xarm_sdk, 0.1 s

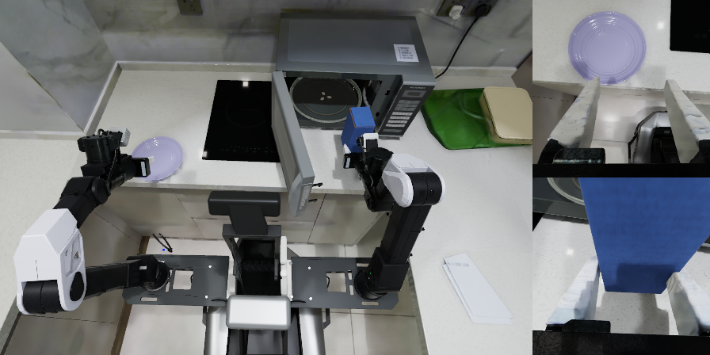R 406 -296 129, 94 8 -33, 8 -100 0, 61. L 276 351 223, 74 1 -67, 1 -100 0, 60. Camera -147 -36 888, 49 3 -87, 4 -100 -2
right.set_servo_cartesian([405.6, -296.3, 129.0, 179.1, -71.0, 5.6])
right.set_gripper_position(514)
left.set_servo_cartesian([276.1, 351.2, 222.7, -179.9, -47.9, 0.5])
left.set_gripper_position(503)

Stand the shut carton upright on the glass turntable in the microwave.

right.set_servo_cartesian([425.5, -271.5, 128.1, 179.1, -72.3, 5.7])
right.set_gripper_position(421)
left.set_servo_cartesian([276.2, 351.0, 222.9, -179.9, -47.9, 0.5])
left.set_gripper_position(502)
